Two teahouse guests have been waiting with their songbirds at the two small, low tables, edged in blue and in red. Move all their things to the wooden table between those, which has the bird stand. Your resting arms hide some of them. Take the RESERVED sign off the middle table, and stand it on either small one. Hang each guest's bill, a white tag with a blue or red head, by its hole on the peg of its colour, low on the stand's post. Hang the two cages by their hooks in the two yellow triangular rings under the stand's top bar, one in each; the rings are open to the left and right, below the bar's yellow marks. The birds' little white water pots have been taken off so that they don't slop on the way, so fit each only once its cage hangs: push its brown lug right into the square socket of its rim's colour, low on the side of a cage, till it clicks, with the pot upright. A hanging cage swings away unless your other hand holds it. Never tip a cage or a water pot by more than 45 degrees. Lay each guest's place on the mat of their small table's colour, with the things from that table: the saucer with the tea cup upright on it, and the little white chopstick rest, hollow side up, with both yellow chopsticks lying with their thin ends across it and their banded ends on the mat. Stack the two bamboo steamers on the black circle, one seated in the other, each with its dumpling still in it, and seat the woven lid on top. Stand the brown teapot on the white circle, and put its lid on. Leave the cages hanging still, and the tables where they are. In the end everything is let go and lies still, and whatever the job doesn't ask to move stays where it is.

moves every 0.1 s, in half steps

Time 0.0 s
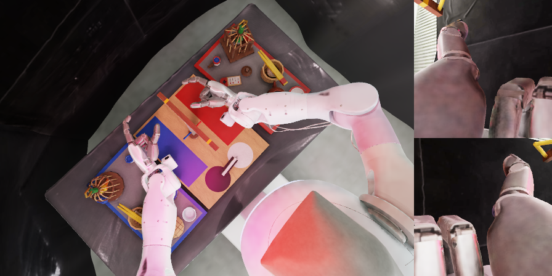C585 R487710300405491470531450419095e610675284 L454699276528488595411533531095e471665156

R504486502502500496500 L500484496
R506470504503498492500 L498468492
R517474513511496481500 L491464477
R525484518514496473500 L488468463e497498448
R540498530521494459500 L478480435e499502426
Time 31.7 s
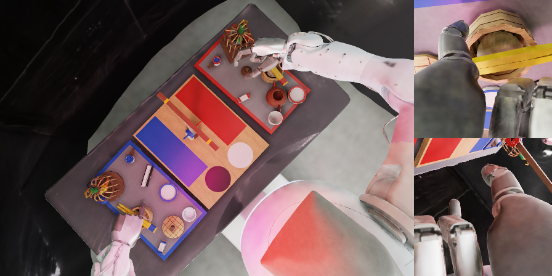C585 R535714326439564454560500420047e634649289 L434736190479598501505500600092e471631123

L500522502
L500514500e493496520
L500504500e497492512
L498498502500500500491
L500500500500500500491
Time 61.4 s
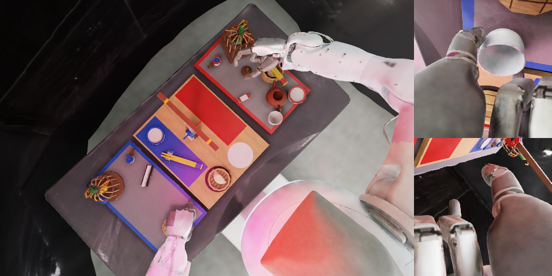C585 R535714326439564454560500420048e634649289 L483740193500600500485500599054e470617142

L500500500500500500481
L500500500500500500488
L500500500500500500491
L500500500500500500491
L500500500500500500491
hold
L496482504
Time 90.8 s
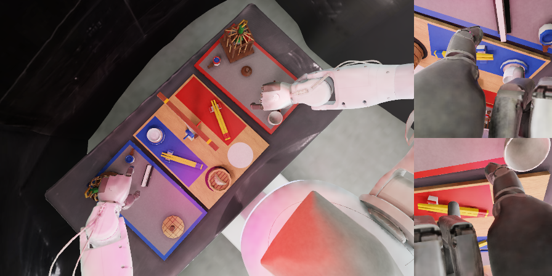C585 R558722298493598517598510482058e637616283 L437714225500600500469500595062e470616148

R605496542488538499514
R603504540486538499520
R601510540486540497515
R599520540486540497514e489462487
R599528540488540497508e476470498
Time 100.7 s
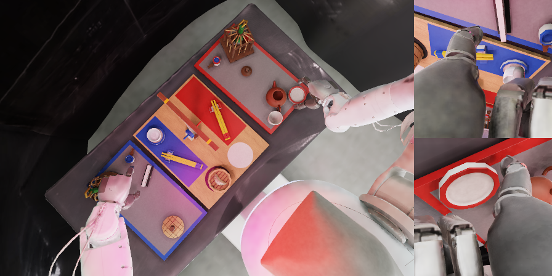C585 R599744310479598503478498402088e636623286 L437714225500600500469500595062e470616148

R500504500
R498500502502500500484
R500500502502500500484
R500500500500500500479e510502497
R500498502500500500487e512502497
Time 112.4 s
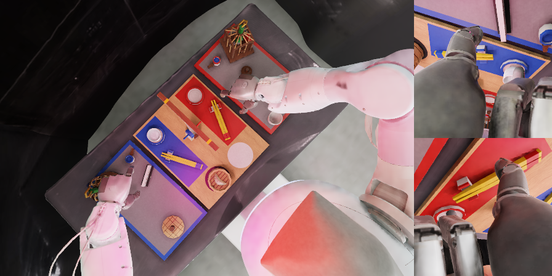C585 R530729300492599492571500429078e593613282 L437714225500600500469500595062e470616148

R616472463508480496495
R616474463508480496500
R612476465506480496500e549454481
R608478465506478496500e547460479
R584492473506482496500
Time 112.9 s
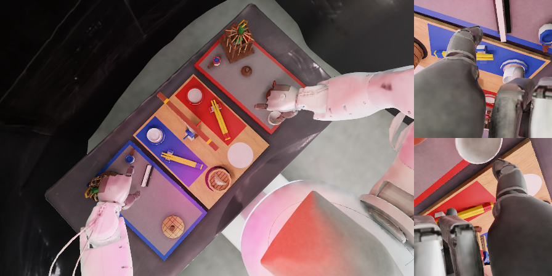C585 R563723290499600498584500446072e606599277 L437714225500600500469500595062e470616148

R563502480506488496500
R539516488504492498500
R522526493e527524522
R510518495e533518518
R502504500
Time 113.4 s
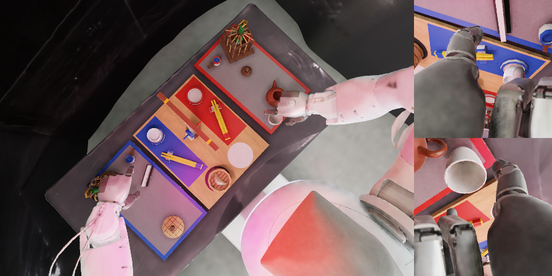C585 R571727287500600500587500451072e609601278 L437714225500600500469500595062e470616148

hold
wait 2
R498514500
R496528500
R498530500e517532523
R500528500e529532522
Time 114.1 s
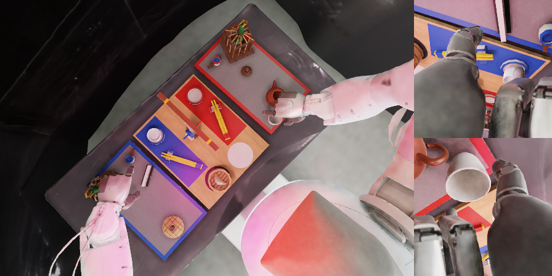C585 R571732287500600500587500451072e610605281 L437714225500600500469500595062e470616148

R500526500
R500524500
R500512500
Re526508504
R498500500500498500482e530506504
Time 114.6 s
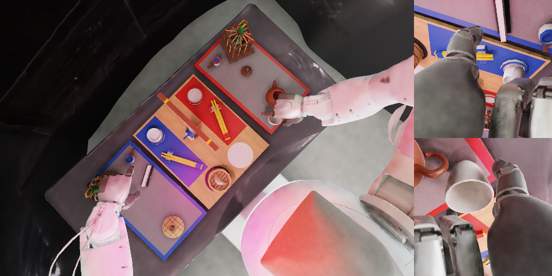C585 R571735287500600500587499451067e613610284 L437714225500600500469500595062e470616148

R498500500500500500482
R498498500500500500479
R498498500500500500487
R498500500500500500491
R500500500500500500492e510504501
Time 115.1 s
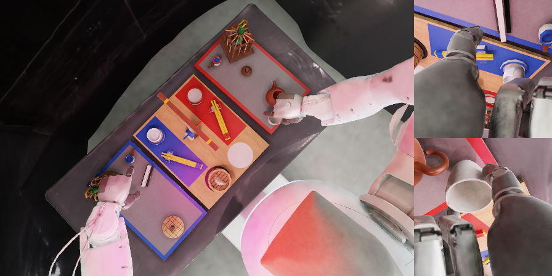C585 R571735287501600500587499451050e614610284 L437714225500600500469500595062e470616148

R500500500500500500492e510504501
hold
hold
hold
R496482502500500500460
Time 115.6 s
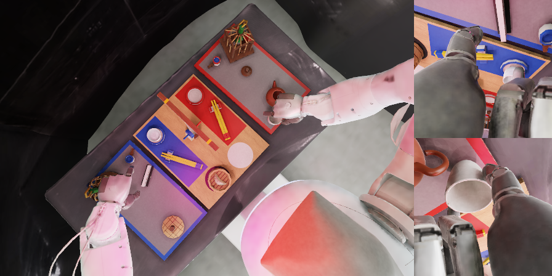C585 R570735287501600500587499451050e616610284 L437714225500600500469500595062e470616148

R492466502
R472462508
R457466513
R427474525
R406482532
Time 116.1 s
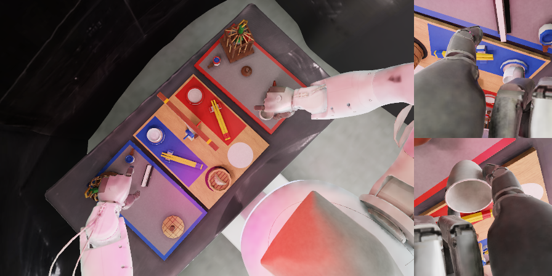C585 R558726292500600500587500451050e613606282 L437714225500600500469500595062e470616148

R392490533
R384494533
R382496533
R384496533
R384498533500498500490
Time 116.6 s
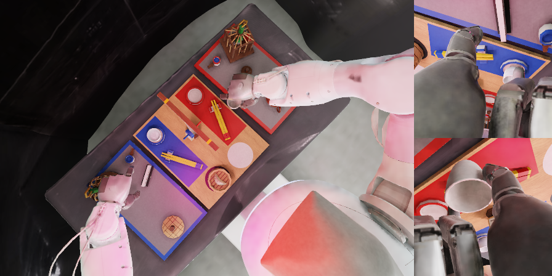C585 R526724302500600500587500451050e597613283 L437714225500600500469500595062e470616148

R382498533
R382498533
R384498531
R403506524
R423514519
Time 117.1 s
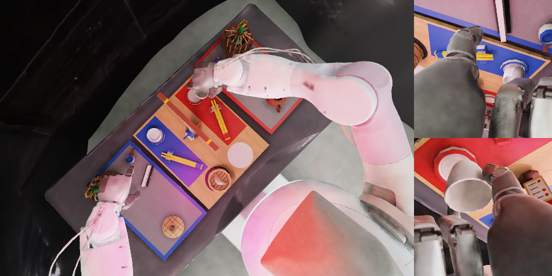C585 R498724311500600500588500452050e580626281 L437714225500600500469500595062e470616148

R453524511500498498490
R474528502
R488518501
R496506498
hold
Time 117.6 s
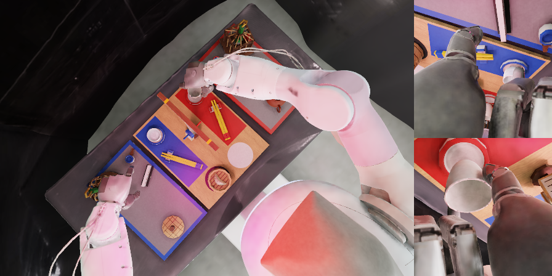C585 R493728312501600500588499452050e574634279 L437714225500600500469500595062e470616148

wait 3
R498512498
R496526498
R498526500
R500520500
R500510500500498502504
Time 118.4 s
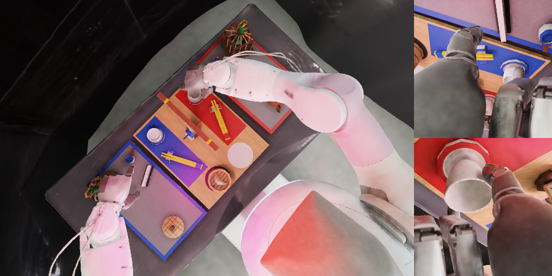C585 R492733312501600500588499452050e573638279 L437714225500600500469500595062e470616148

hold
R500500500502500500514
R500500500502500500505
R500498500500500500512
R500498502500500500511
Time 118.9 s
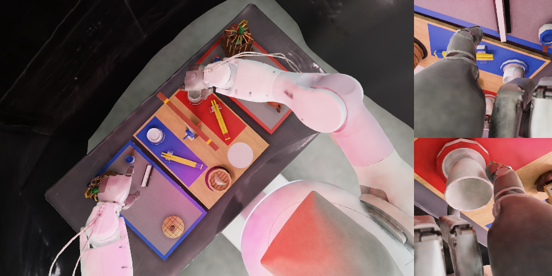C585 R492733312501600501588500453059e573637279 L437714225500600500469500595062e470616148

R500498502500500500506
hold
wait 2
R502478500
R502454500
R508432505500502502500
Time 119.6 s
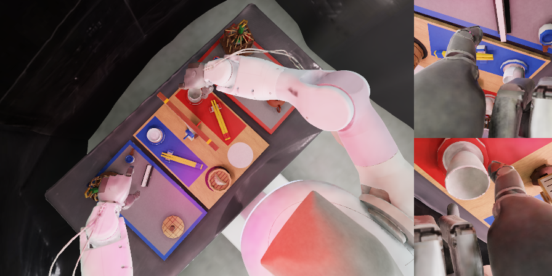C585 R493727312500600500588500453062e576632279 L437714225500600500469500595062e470616148

R518422505498504504500
R531440510496506506500
R541462511496508506500
R563490512495508508500
R579506513495504510500
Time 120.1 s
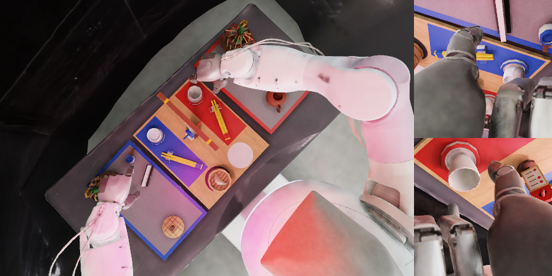C585 R505717314494600496585503448062e588620283 L437714225500600500469500595062e470616148

R605518509496492506514
R621520504500478504514
R628514498504472498516
R628506490506470494510
R630506490506484494512
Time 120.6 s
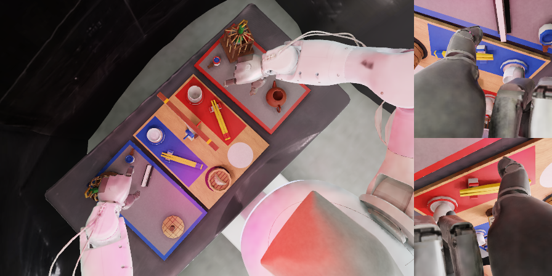C585 R534720313496600497594503466083e606615286 L437714225500600500469500595062e470616148

R634510490506498496509
R630516490504512496507e590482490
R626522492502522496500e585488489
R606530495500524498500
R586536497500522500500
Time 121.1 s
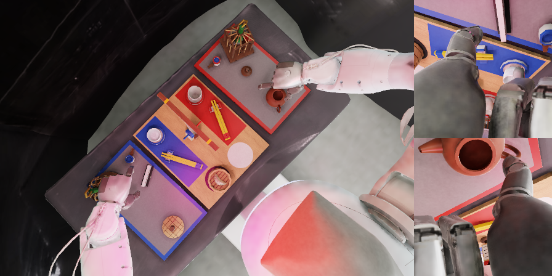C585 R570727311500600500589500454092e627611284 L437714225500600500469500595063e470616148

R554538497500514500500
R526538498500508500500
R510522499
R502506498
hold
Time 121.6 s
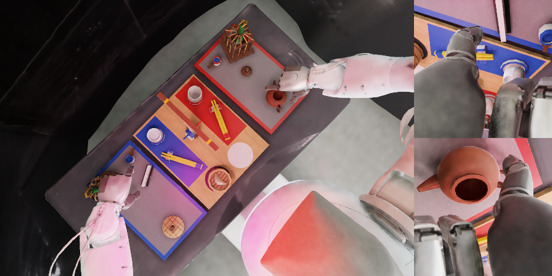C585 R576733311500600500586500449092e629615285 L437714225500600500469500595063e470616148

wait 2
R500512500500508500500
R500524500500516500500
R502530498500516500500
R502530496500514500500
R500526498500508500500
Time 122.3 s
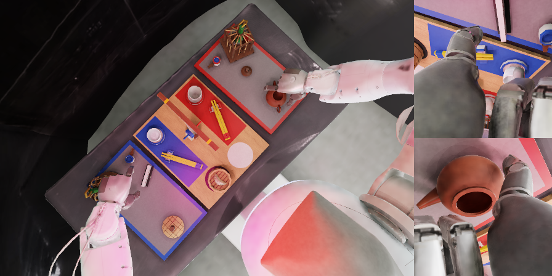C585 R575739310500600500580500440092e628618287 L437714225500600500469500595063e470616148

R502524498
R502514500
R500504500
R498500500500500500490
R500500500500500500490
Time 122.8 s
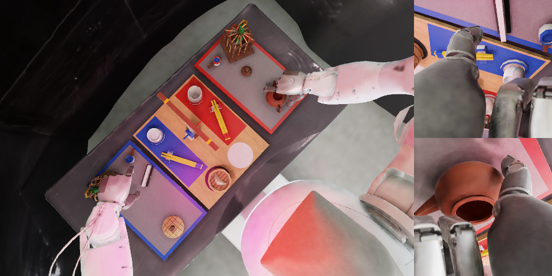C585 R575741310500600500579500439087e627621287 L437714225500600500469500595063e470616148

R500500502500500500482
R500502502500500500487
R500502500500500500492
R500500500500500500492
R502500500500500500492
hold
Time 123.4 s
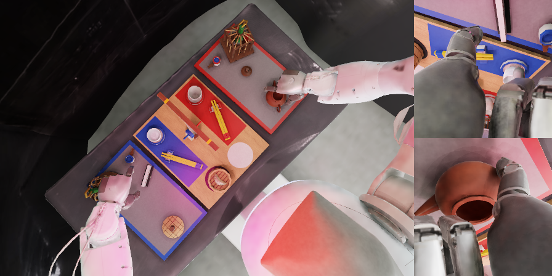C585 R575741311500600500579500439081e627620287 L437714225500600500469500595063e470616148

R498484496500500500460
R496466492500498500490
R487462481500494500490
R478466467500492500490
R462476444500488500490
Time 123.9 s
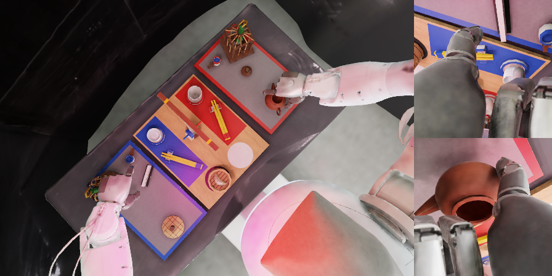C585 R571734304500600500582500443081e627614285 L437714225500600500469500595063e470616148

R451484423500482500490
R442492407500480500490
R438496402500480500490
R437498398500480498490
R437498398500482498490
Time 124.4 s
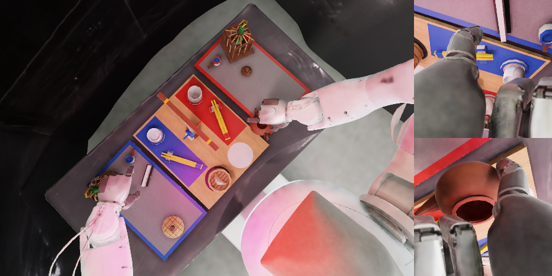C585 R555732279500600500591500459081e615612285 L437714225500600500469500595063e470616148

R437498398500480500490
R437498398500478500490
R446504409500480500490
R453510423500484500490
R469520448500490498490
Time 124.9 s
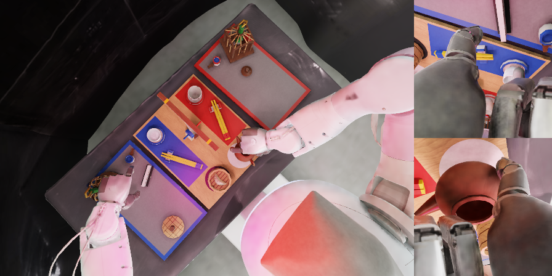C585 R541732257499600500597501474081e599615285 L437714225500600500469500595063e470616148

R482528469500492498490
R493532486
R498534496
R500528500e478520499
R502520500
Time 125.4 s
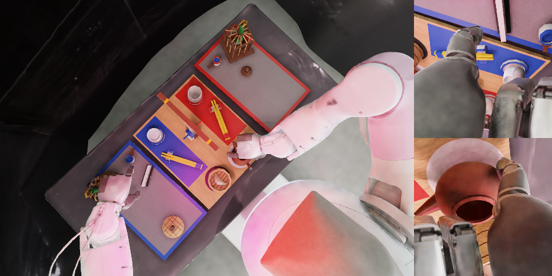C585 R539740253500600500597500477081e591622285 L437714225500600500469500595063e470616148

R500510500500500500504
R500504500
R500500500500500500514
R500500500500500500505
R500500500500500500511
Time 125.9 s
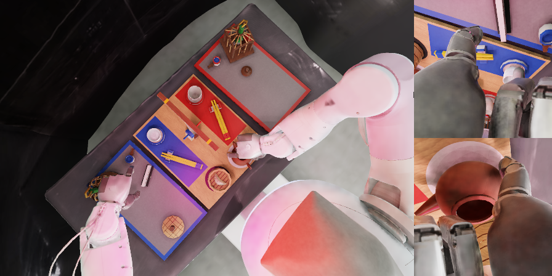C585 R539741253500600500597500477086e590622285 L437714225500600500469500595063e470616148

R500498500500500500511
R500498500500500500506
hold
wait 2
R500478502
R500458504
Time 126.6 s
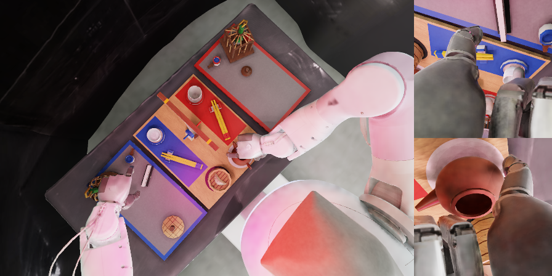C585 R539738253500600500597500477092e592620284 L437714225500600500469500595063e470616148

R501448516500502502500
R502444526
R503462542498506502500
R505480556498508502500
R509502582498510502500
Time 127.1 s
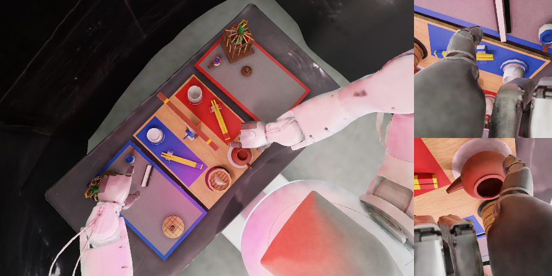C585 R540729264498600499596501473092e602612284 L437714225500600500469500595063e470616148

R510518604498512502500
R515522617498516500484
R518520627498518500484
R518506629498518500479
R518492629500518498488
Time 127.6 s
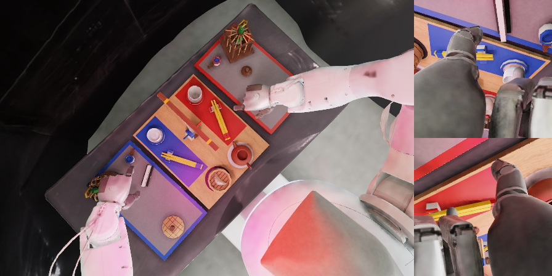C585 R544732297498600497591501459067e611617287 L437714225500600500469500595063e470616148

R518482629502518498480
R516478627504518498485
R507484620504516496477
R501492610502512498484
R493508587500508498494
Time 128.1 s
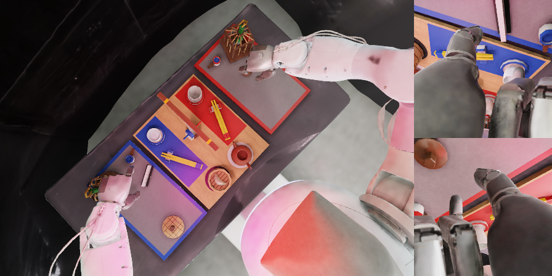C585 R546728329500600500585500447030e612622289 L437714225500600500469500595063e470616148

R488522567500506498500
R488532539
R493538520
R497522508
R500506500
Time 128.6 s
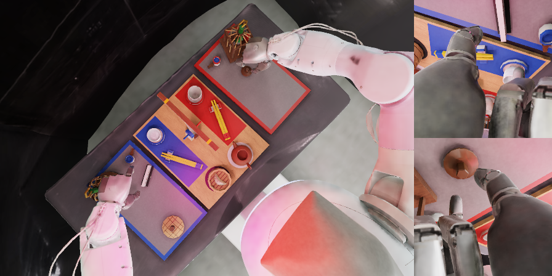C585 R544734337501600500584499445030e607630291 L437714225500600500469500595063e470616148

hold
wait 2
R498506502500510500500
R498514502500518500500
R500520500500520500500
R500520500500520500500
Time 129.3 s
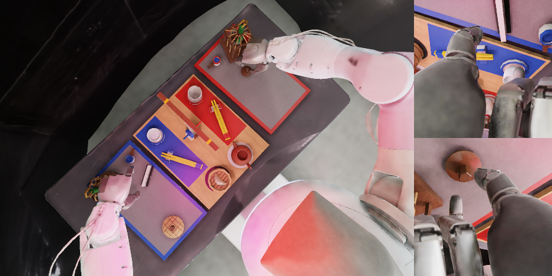C585 R544737337500600500576500435030e606632291 L437714225500600500469500595063e470616148

R502520498500514500500
R502522498500506500500
R500522498
R500520500
R500512500
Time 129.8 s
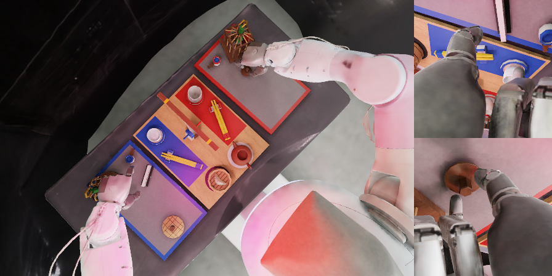C585 R544742337500600500573500432030e605635291 L437714225500600500469500595063e470616148

R500506500
R498502500500500500483
R498502500500500500483
R498502500500500500480
R500502500498500500488
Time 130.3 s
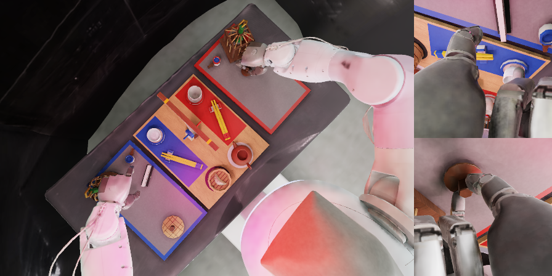C585 R544743337500600500573500432012e605635291 L437714225500600500469500595063e470616148

R500500500498500500491
R500500498500500500491
R502502498500500500491
hold
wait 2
R500484496
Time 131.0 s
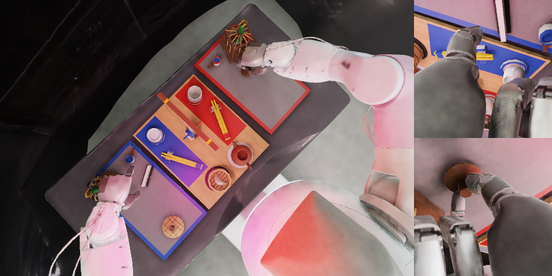C585 R543743337499600500573500432012e605635291 L437714225500600500469500595063e470616148

R500466492500496498491
R498458474500488500491
R497460454500482500491
R494464428500474500492
R490468408500466502492
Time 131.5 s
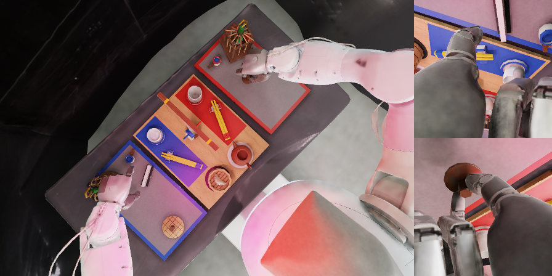C585 R543733323500600499584499446012e609624289 L437714225500600500469500595063e470616148

R492476398500464502492
R491480392502464500492
R491480390502464500492
R489480390500466500492
R489482390500466500492
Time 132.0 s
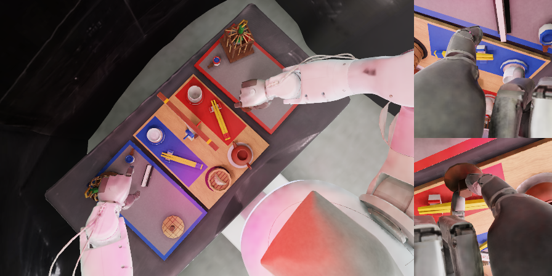C585 R541728294501600500597499477012e608614286 L437714225500600500469500595063e470616148

R491482388500466502492
R491482388500466502492
R489482390500464500492
R489482392500462500492
R491484392500462500492
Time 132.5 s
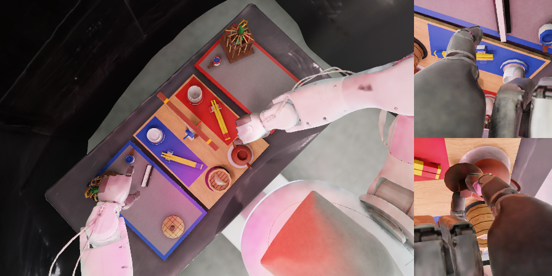C585 R538724264500600499599500511012e601608282 L437714225500600500469500595063e470616148

R492494408500468500492
R493502426500472500492
R497514452500480500492
R498522472500490500492
R499514488
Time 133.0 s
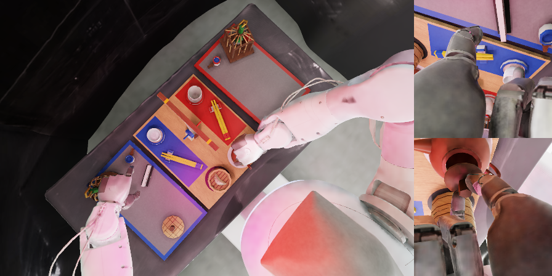C585 R537726249500600499596500528012e593609280 L437714225500600500469500595063e470616148

R500504496
hold
hold
R498514500502498502492
R498526502
R500526500
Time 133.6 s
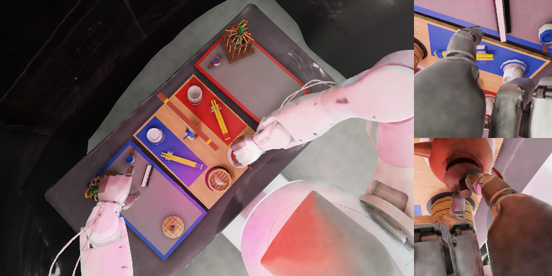C585 R537729249500600500596500529012e591611280 L437714225500600500469500595063e470616148

R500520500
R500510500500500502504
R500504500
R500502500502500500514
R500500500502500498505
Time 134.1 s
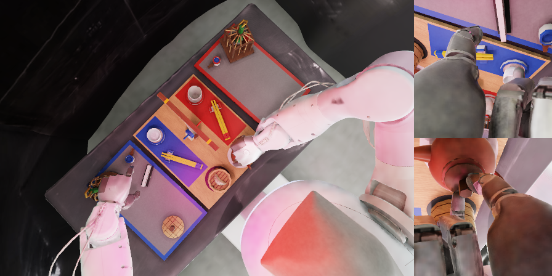C585 R537731249499600501596501530015e590613281 L437714225500600500469500595063e470616148

R500498502500500498511
R500496502500500500511
R500498500500502500506
hold
hold
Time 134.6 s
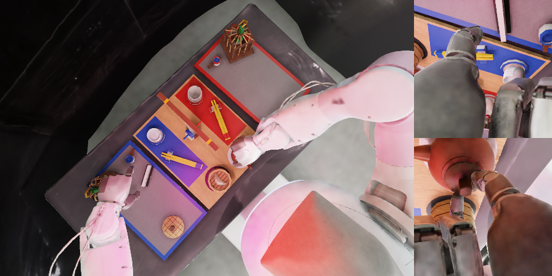C585 R537731249499600500596501529023e591612281 L437714225500600500469500595063e470616147

hold
R500482506 L513504483500506500500
R499464510500504500500 L524508464500512500500
R498460530500512500500 L544516435500522500493
R499462546500516500500 L561522414500528500493
R499470572500524500500 L568524402500530500486
